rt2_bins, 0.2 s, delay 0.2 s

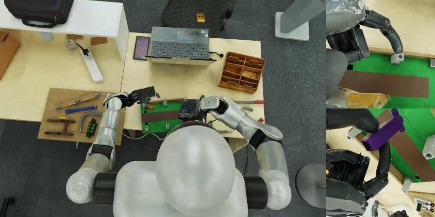R 343 -52 116, -8 14 -99, 7 99 14, 15, tips 29 113 123, 18 135 132, 2 107 74, -19 110 78, -39 109 74. L 411 94 159, -42 -73 -54, -88 19 43, 59, tips 55 -100 121, 64 -166 128, 28 -105 67, 7 -114 72, -12 -119 68. Camera -21 46 1323, 33 1 -94, 3 -100 0

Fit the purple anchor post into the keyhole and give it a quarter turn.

0 128 123 112 119 113 140 255 128 128 128 128 128 128 128 128 128 128 128 128 128 128 128 122 102 116 109 161 134 102 128 128 128 128 128 128 128 128 128 128 128 128 128 128 128
